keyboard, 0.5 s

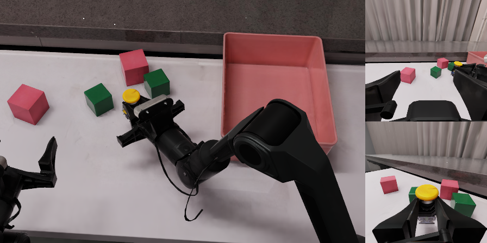R -107 764 626, -61 7 79, 79 0 61, 28. L -286 675 461, 11 10 99, 99 1 -11, 100. Camera 856, 0 80 60, 100 0 0

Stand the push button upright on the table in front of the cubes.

R> f12 k1 l1 x28
